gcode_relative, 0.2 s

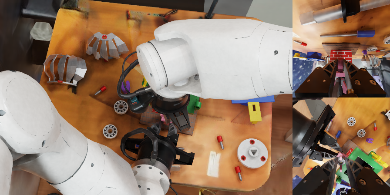R 403 -38 114, 0 0 -100, 92 38 0, 20. L 393 -33 68, 81 -22 -55, 26 96 1, 13. Camera 95 19 924, 39 -1 -92, -2 -100 0

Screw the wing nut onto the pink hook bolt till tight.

T1 G91 G1 X-1.0 Y-0.6 Z-0.7 A-0.1 B0.0 C-20.8 S0.0
T2 G91 G1 X0.0 Y0.0 Z0.0 A0.0 B0.0 C0.0 S0.0
